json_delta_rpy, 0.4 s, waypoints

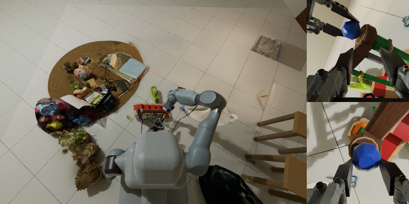R 475 -152 270, 0 -1 -100, 73 69 -1, 38. L 397 -98 252, 80 -57 -18, -41 -32 -85, 38. Camera 27 25 1453, 41 -1 -91, 0 -100 2

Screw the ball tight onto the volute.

{"right": {"position": {"x": -2.0, "y": 4.7, "z": 0.0}, "rotation": {"roll": 0.4, "pitch": 0.2, "yaw": -1.5}, "grip": 0.00}, "left": {"position": {"x": -0.3, "y": -0.2, "z": -0.2}, "rotation": {"roll": 0.0, "pitch": 0.1, "yaw": 0.1}}}
